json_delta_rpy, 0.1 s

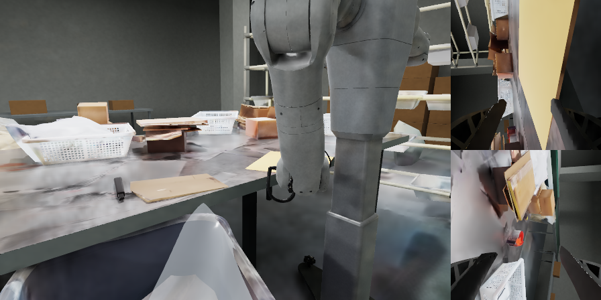R 498 -223 333, 67 66 -34, 24 24 94, 71. L 123 143 47, 71 -68 -18, -12 14 -98, 50. Camera -381 778 266, 78 -59 -21, -61 -80 -2

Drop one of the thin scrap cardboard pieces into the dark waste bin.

{"left": {"grip": 0.60}}
